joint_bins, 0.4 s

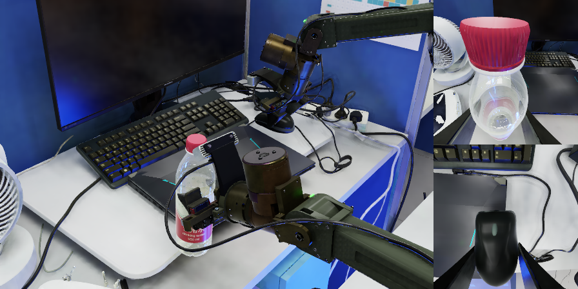R joints 29 110 99 -61 10 28, 397 -112 90, 33 1 -95, 0 -100 -1, 56. L joints -2 27 24 -13 1 2, 265 287 163, 96 -6 -29, -7 -100 -1, 56. Camera -214 755 653, 59 -63 -51, -73 -68 0

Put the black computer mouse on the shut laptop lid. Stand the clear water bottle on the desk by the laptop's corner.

151 154 162 115 137 148 44 125 112 95 143 126 127 45
